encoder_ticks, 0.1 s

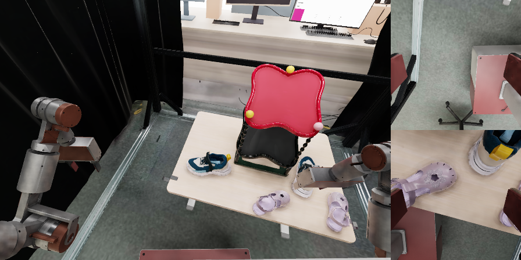R joints 114 -69 -83 -115 24 126 4, 386 -426 186, 26 0 -97, -1 -100 0, 84. L joints -115 -87 105 -108 -11 133 -19, 465 423 198, -3 2 -100, -2 -100 -2, 84. Torso joints 0. Base. Camera 60 -2 830, 69 -1 -72, -1 -100 0
3348,1264,1105,734,2321,3478,2094,84,736,1055,3245,821,1920,3560,1833,84,0,0,0,2048

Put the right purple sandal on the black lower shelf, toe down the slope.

3348,1264,1105,734,2321,3478,2094,84,736,1055,3245,821,1920,3560,1833,84,0,4,10,2058
